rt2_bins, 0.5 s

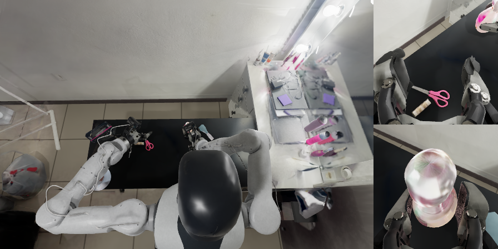R 491 30 103, 79 45 -41, 49 -87 0, 59. L 441 270 232, 68 -57 -47, -64 -77 0, 70. Camera 67 42 1259, 36 -1 -93, -2 -100 0

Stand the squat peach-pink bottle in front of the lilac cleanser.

0 131 111 158 131 126 116 217 128 128 128 128 128 128 106
